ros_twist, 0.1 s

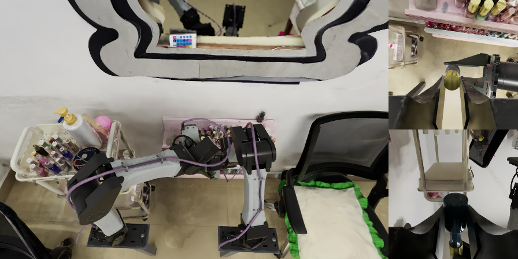R 280 -10 96, -6 93 -37, -100 -6 1, 27. L 278 -12 178, 69 9 -72, 13 -99 0, 20. Camera -97 -41 950, 55 1 -83, 3 -100 0

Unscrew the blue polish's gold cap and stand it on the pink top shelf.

right_twist: {linear: {x: -0.002, y: 0.001, z: 0.006}, angular: {x: 0.00, y: 0.00, z: 0.00}}
right_gripper: {position: 0.000}
left_twist: {linear: {x: 0.001, y: 0.002, z: 0.005}, angular: {x: 0.00, y: 0.00, z: 0.00}}
left_gripper: {position: 0.000}
